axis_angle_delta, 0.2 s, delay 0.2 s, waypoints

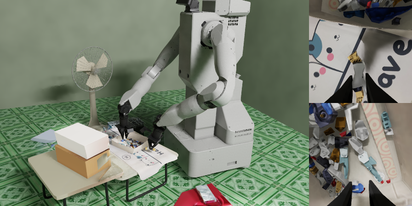R 553 -12 55, 0 -1 -100, 99 17 0, 22. L 424 162 46, 25 -25 -94, -70 -71 0, 18. Camera 958 1705 940, -32 -88 -34, -94 34 0

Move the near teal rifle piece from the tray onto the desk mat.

right position: -0.5 0.0 -0.8; rotation: 0.76 0.65 0.07 0.8; gripper: 2.3
left position: -0.4 0.0 -0.3; rotation: 0.23 0.91 -0.34 0.7; gripper: 1.5
